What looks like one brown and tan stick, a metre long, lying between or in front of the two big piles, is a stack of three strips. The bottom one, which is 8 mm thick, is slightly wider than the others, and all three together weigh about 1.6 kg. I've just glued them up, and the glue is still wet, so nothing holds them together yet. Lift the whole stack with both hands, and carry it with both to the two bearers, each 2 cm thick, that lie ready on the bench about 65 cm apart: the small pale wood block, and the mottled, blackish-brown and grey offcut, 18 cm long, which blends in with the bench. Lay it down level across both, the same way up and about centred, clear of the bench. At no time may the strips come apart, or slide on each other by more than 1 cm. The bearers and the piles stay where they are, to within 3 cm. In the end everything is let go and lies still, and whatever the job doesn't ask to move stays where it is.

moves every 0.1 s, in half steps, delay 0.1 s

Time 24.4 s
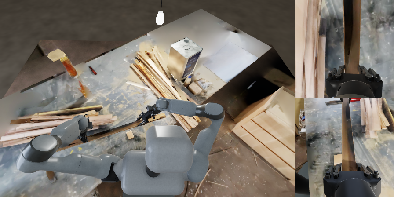C558 R483790367438576479467499594043e607697348 L385791334483598495533501405043e397652279

R477506482498496500490 L481510467498496502490
R476508484 L481510468498496502490
R476508484498496500490 L483510469
R474506484 L481510470498496500490
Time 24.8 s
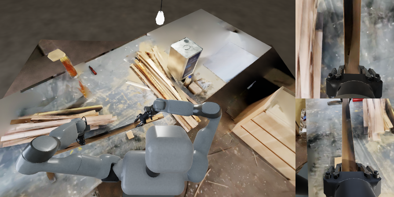C558 R478792365439576477465500593043e603698350 L381792329483598494535500406043e398650277

R474506484498496502490 L481510470
R478506484 L482508473498496500490
R478508484498496502490 L482508473
R476508484 L480510472500496502490
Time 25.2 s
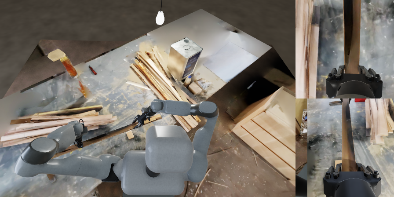C558 R475793363439576476463500593043e600699352 L379793325484598494537500407043e398650276

R475508482 L479512470
R475508482498498500490 L481512470
R475510480 L481512470498496500490
R477510482498496500490 L481510470
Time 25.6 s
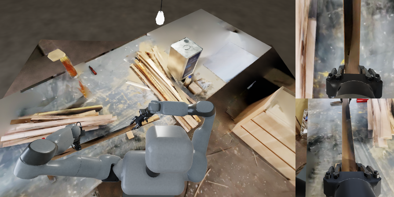C558 R470794360440576475461500592043e596700354 L374795320483598494538501408043e398650274

R477510482 L481510470
R479510482 L482510473498498502490
R479510482 L482512475
R479512480498498500490 L482514475498498500490
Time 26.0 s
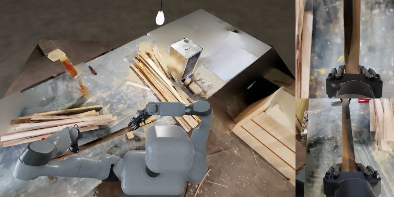C558 R466796357440576474459500591043e593701355 L371797316483598494540501408043e398650273

R477514480e487524508 L480516472
R477514480e487526508 L480516472498496500490
R477514480498498502490 L480516472
R479514480 L483516471
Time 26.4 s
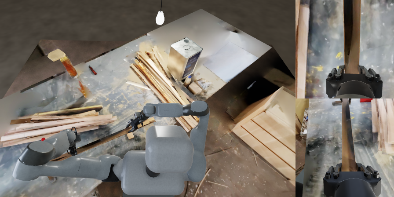C558 R462799354441576473458500591043e590704357 L367799312484598493541500409043e397651273

R477514480 L480516472
R479512482500498500490 L482514475
R481514483 L484516475498498502490
R481518483e487530506 L484520475
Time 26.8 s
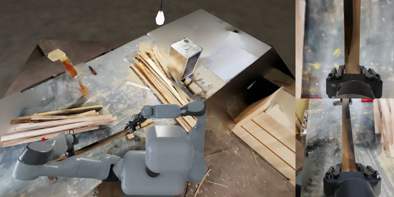C558 R458801352441576473458500591043e586707358 L364802309484598493542501409043e396652272

R483522479e489536504 L484524473
R481522479496498501490 L484524473
R481520479 L484522473
R481520481 L484522475498498500490
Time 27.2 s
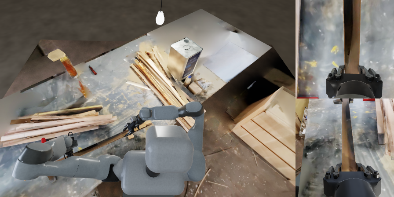C558 R455805349441576472457500590043e584711359 L361806305484598493542501409043e394655273

R483518481 L486520475
R487518482 L488518476
R490514484 L491514480
R494516487e498528500 L495516483
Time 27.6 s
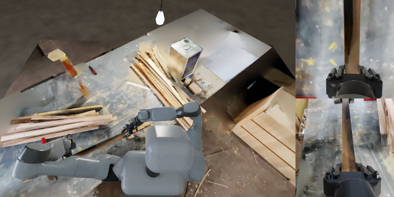C558 R452808347441576472457500590043e581713359 L359809303484598493543501410043e392656273

R496518489e498530500 L496518485
R496518489 L496518485
R495514491 L496516487e495506517
R493512491 L494514487e495506517
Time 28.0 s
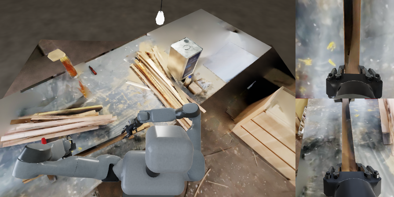C558 R451811346441576472457500590043e581717359 L358812302484598493543501410043e390659274

R495514491 L496514487
R497514491 L498514488
R497512491 L498512486
R497510491e500524498 L498512486
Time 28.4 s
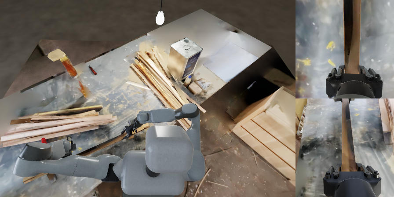C558 R451813346441576472457500590043e580719359 L357814302484598493543501410043e389660275

R497510491e502526498 L498512488
R498510489 L498512486
R497508491 L498510488
R497508493 L498510488
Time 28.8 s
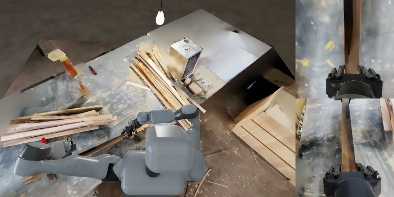C558 R450815345441576472457500590043e580722359 L357816301484598493543501410043e388661276

R497508493 L498510489
R497510493 L498512488
R499512494 L500512488
R499510494 L500514488
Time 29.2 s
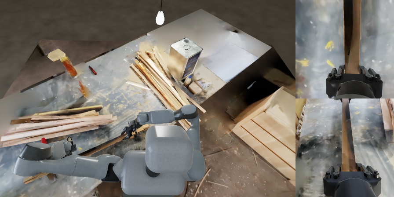C558 R450816345441576472457500590043e580723359 L357817301484598493543501410043e388662276

R499506494e503520496 L500512488
R499504494e503518496 L500512488
R499504494 L500512488
R499504492 L500512488
